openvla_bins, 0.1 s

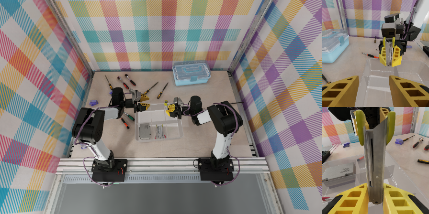R 42 20 960, -98 -3 18, 13 -79 60, 16. L -79 -31 926, 98 -8 18, 16 83 -54, 41. Camera 950, -1 -51 -86

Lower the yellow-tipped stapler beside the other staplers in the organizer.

129 129 118 127 150 134 4 114 117 132 128 105 119 136
